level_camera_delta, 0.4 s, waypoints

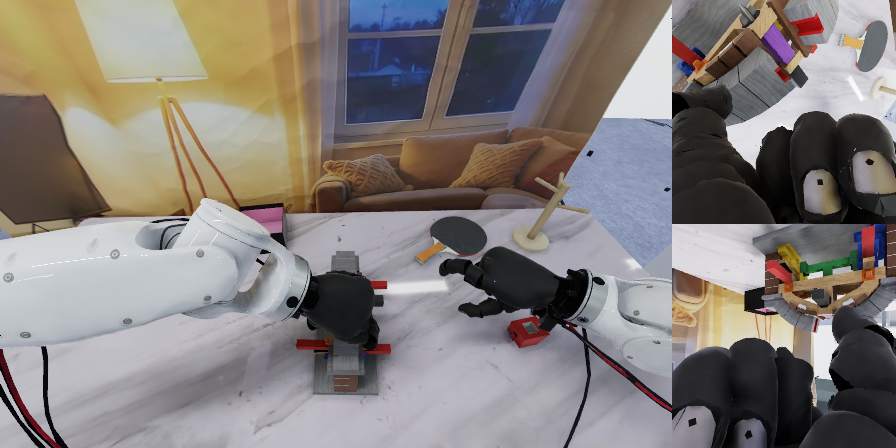R 201 425 280, -62 78 10, 37 40 -84, 48, tips -66 -102 192, -54 -162 206, -50 -116 104, -25 -109 113, -14 -106 107. L 10 424 233, 3 95 32, 100 -2 -2, 47, tips -30 109 212, -16 159 215, -23 116 122, -2 109 119, 11 106 112. Camera 619, -1 69 72, 100 2 0

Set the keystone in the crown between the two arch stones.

R599555503487518463502t501500500i501501500m500500500l500500500 L437497514480477465503t500500500i500499500l500500500
